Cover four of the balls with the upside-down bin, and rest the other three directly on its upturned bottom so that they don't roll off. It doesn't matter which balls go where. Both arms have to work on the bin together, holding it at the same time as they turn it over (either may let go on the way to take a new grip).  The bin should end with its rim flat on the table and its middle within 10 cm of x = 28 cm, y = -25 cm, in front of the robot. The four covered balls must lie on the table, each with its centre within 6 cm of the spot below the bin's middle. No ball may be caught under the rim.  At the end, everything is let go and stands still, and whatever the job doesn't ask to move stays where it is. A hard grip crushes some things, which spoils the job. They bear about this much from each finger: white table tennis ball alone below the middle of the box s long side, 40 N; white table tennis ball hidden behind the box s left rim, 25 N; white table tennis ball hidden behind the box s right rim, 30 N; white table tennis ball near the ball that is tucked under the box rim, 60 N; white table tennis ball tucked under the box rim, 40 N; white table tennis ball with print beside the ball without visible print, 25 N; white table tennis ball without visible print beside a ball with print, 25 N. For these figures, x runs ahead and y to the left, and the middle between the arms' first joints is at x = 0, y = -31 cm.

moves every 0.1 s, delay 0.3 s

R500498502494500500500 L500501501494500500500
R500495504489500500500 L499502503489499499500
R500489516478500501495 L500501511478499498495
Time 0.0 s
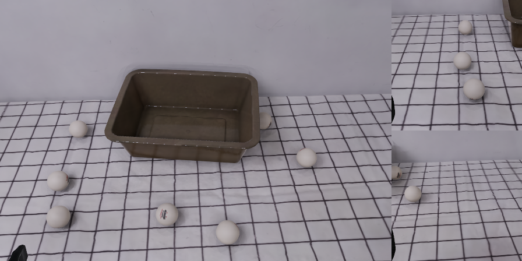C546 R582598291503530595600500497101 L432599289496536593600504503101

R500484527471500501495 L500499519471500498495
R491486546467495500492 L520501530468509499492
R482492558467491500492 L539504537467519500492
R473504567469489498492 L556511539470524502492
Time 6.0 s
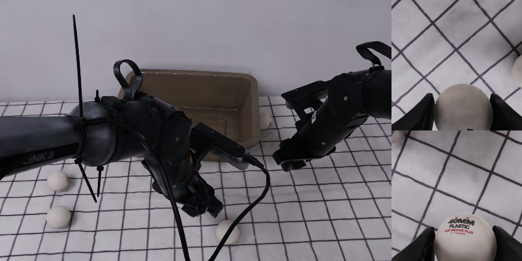C546 R544625344488596525590500545039 L496624320512598515578500437039

L504525503
L503518502
L502511501501501499506
L501506500501501499506
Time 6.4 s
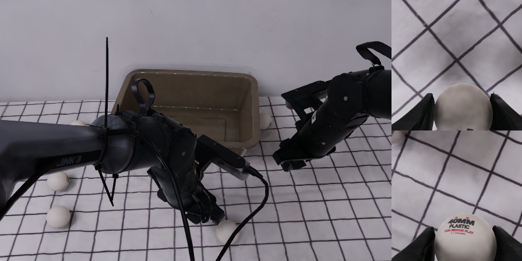C546 R544625344488596525590500545039 L496632321512598515578500437039

L500503499501501499508
L500502499501500499505
L500501498
L500499498
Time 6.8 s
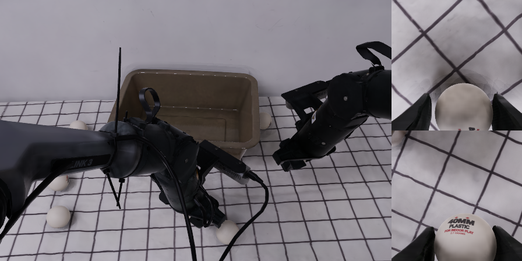C546 R544625344488596525590500545039 L497636322512598515578500437045

L499488497
L497477496
L484459494501498500500
L471445493501495500500
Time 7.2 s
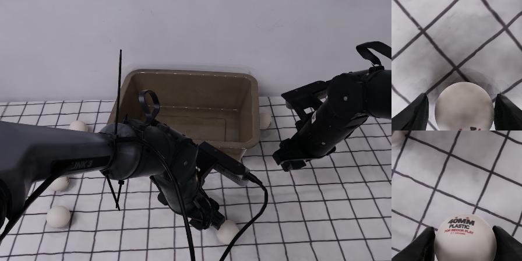C546 R544625344488596525590500545039 L497636322512598515578500437048

L453445502501490500500
L440451513501485500500
L432465525502482500500
L431474531502482500500
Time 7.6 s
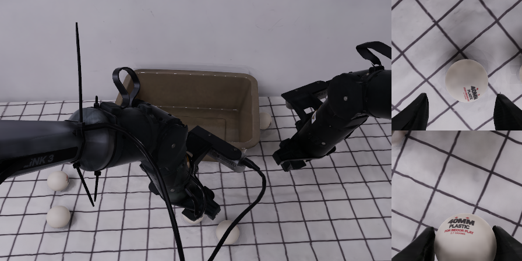C546 R544625344488596525590500545039 L493623321513598518579500439048

L433482539503482499505
L435486544503482499505
L439492549504481498500
L440500551503481498500
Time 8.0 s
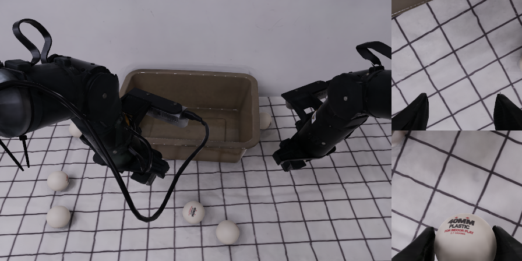C546 R544625344488596525590500545039 L472612329509597522590501456049

L443507553502482498500
L445510555503482498500
L450515555503483498500
L454519555503483498500
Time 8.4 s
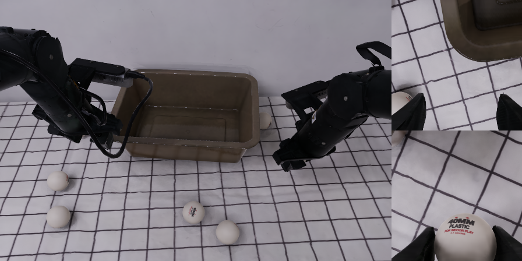C546 R544625344488596525590500545039 L453609344505596527597502475052

L468521543502487499500
L480520530501492499500
L490512515501496500500
L494503508
